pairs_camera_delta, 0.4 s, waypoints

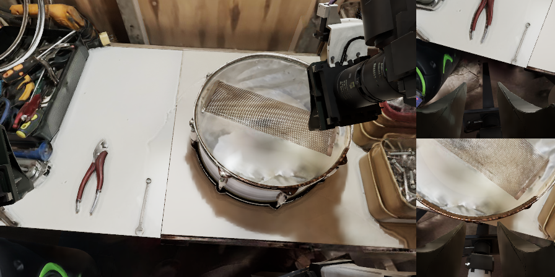R 199 -31 471, -12 5 99, 98 -18 13, 37. L -291 69 403, -9 -8 99, 98 -19 7, 36. Camera 703, 0 -43 -90

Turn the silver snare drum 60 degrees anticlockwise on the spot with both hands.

R: position x=+26 y=+35 z=+18 rotation rx=-4.8 ry=+12.9 rz=+26.1 grip=-1 | L: position x=+107 y=-82 z=+81 rotation rx=+4.8 ry=+6.2 rz=+6.2 grip=-1
